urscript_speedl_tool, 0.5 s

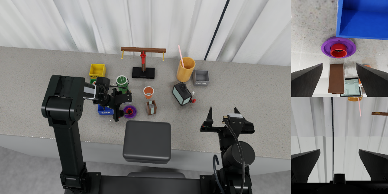R 281 618 258, 7 8 99, -100 4 7, 84. L -97 864 370, 57 82 7, -12 0 99, 59. Camera 920, 0 89 45, 100 0 0

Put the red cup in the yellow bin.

speedl(in_tool([0.000, 0.000, 0.000, 0.00, 0.00, 0.00]), a=5) # right
rq_move(0) # right
speedl(in_tool([0.015, -0.003, 0.050, 0.00, 0.00, 0.00]), a=5) # left
rq_move(73) # left
